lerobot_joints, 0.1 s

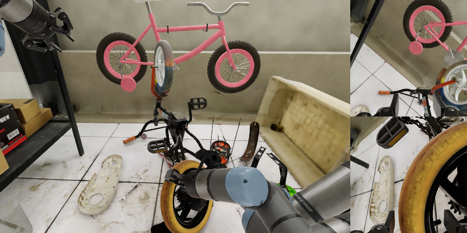R joints 0 -40 -155 -43 48 100, 315 -86 221, 67 39 -63, -14 -77 -63, 66. L joints -75 -71 -87 -56 69 -28, 531 233 657, 84 -15 -52, 21 -79 57, 48. Camera -127 -11 705, 88 -15 -45, -17 -99 0
{"right_j1.pos": 0.0, "right_j2.pos": -40.5, "right_j3.pos": -154.7, "right_j4.pos": -42.7, "right_j5.pos": 47.7, "right_j6.pos": 100.4, "right_grip.pos": 76, "left_j1.pos": -75.3, "left_j2.pos": -71.2, "left_j3.pos": -86.6, "left_j4.pos": -56.3, "left_j5.pos": 68.9, "left_j6.pos": -28.5, "left_grip.pos": 55}

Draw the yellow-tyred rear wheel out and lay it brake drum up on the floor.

{"right_j1.pos": 0.0, "right_j2.pos": -40.5, "right_j3.pos": -154.7, "right_j4.pos": -42.7, "right_j5.pos": 47.7, "right_j6.pos": 100.4, "right_grip.pos": 76, "left_j1.pos": -70.5, "left_j2.pos": -67.1, "left_j3.pos": -77.0, "left_j4.pos": -70.7, "left_j5.pos": 73.7, "left_j6.pos": -28.9, "left_grip.pos": 55}
